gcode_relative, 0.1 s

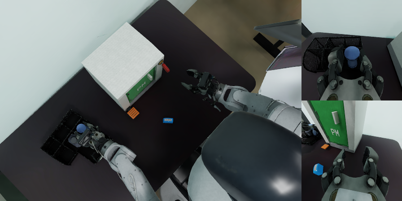R 381 -220 163, 94 34 -10, 34 -94 0, 55. L 553 273 122, 96 18 -20, 18 -98 -2, 45. Camera 253 126 1334, 14 -13 -98, -70 -71 0

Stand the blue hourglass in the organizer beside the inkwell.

T1 G91 G1 X0.0 Y0.0 Z0.0 A0.0 B0.0 C0.0 S54.2
T2 G91 G1 X0.0 Y0.0 Z0.0 A0.0 B0.0 C0.0 S40.3
